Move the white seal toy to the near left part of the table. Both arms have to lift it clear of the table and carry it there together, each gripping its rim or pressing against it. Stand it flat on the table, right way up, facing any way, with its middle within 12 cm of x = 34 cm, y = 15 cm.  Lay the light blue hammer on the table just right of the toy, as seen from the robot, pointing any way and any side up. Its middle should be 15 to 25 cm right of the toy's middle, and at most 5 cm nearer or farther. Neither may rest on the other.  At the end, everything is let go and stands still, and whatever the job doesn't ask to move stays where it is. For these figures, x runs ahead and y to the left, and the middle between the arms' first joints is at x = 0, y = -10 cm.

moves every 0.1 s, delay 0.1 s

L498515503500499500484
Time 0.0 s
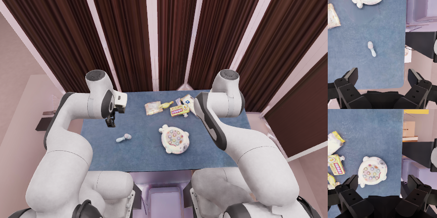C560 R565712356500600498502498400085e567625240 L441710355499600499497499400085e441624238

L496529506500497500484
L495543508500496500488
L495539505500496500500
L494543505499495500500
L494544506500494500500
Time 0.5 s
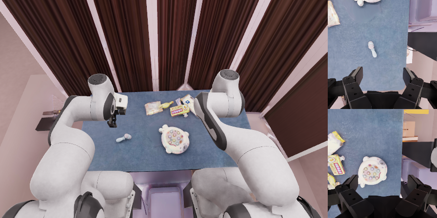C560 R565712356500600498502498400085e567625240 L440719357499600499499499400069e441622242

L493549508501494500500
L494539505500495500500
L494541505500495500500
L494543506500494500500
L493548508501494500500
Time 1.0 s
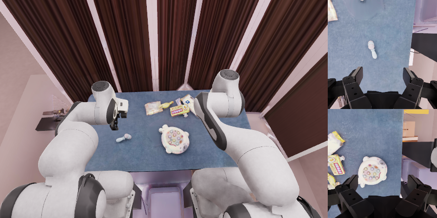C560 R565712356500600498502498400085e567625240 L438733360499600499504499400069e441619252

L494539505500495500500
L494541505500495500500
L493543506500494500500
L493548507500494500500
L494539504500495500500
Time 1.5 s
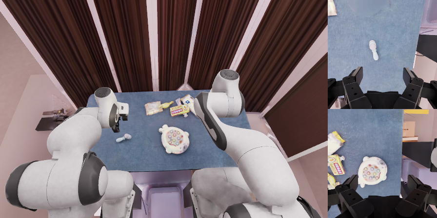C560 R565712356500600498502498400085e567625240 L436747362500600500509500400069e441617266

L494542505499495500500
L493544506500494500500
L493549508500494500500
L494539506500495500500
L494542506499495500500
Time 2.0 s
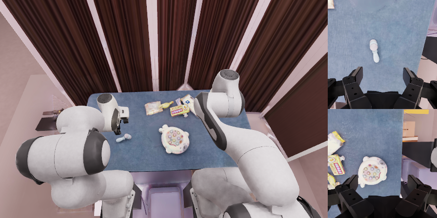C560 R565712356500600498502498400085e567625240 L435761364500600500514500401069e440617282

L493543509500494500500
L492548512500494500500
L494539510500495500500
L494542510499495500500
L494545511499494500500
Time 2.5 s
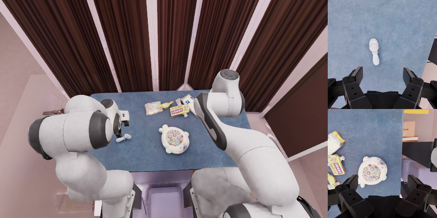C560 R565712356500600498502498400085e567625240 L433775366500600500519500402069e438621299

L493550512500494500500
L494541510500495500500
L494544510500495500500
L494546511500494500500
L494547512500493500500
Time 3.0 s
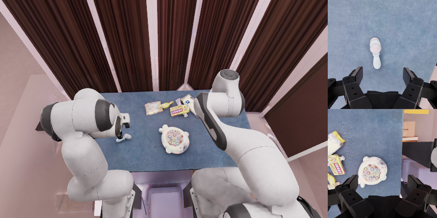C560 R565712356500600498502498400085e567625240 L431788369500600500523500403069e436629316

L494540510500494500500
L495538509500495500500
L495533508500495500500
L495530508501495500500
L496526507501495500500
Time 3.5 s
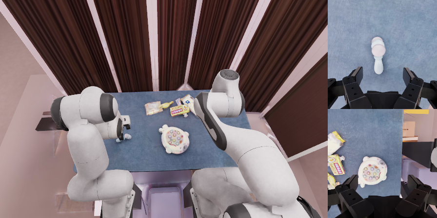C560 R565712356500600498502498400085e567625240 L430801371500600499527499404069e435638328

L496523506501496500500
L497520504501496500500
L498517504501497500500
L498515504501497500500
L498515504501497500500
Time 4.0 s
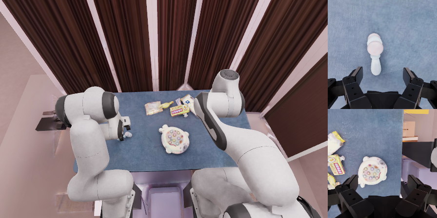C560 R565712356500600498502498400085e567625240 L429807372500600499529500404069e434644333

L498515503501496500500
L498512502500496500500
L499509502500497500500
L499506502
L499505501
